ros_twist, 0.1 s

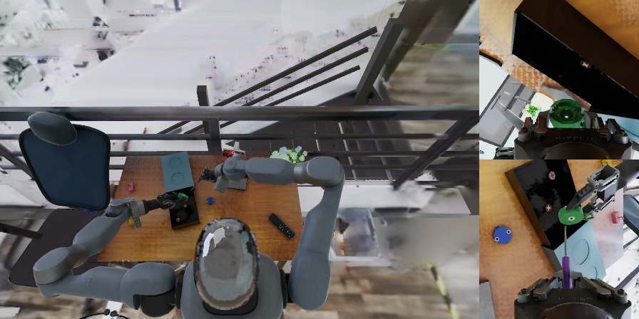R 519 162 174, 30 58 -76, 17 75 64, 13. L 457 267 92, 42 -83 -36, 71 55 -45, 52. Camera -94 -32 1268, 55 1 -84, -1 -100 -1

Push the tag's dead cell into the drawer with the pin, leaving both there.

right_twist: {linear: {x: 0.000, y: 0.000, z: 0.000}, angular: {x: 0.00, y: 0.00, z: 0.00}}
right_gripper: {position: 0.000}
left_twist: {linear: {x: -0.012, y: 0.018, z: 0.012}, angular: {x: -0.17, y: 0.41, z: 0.53}}
left_gripper: {position: 0.011}
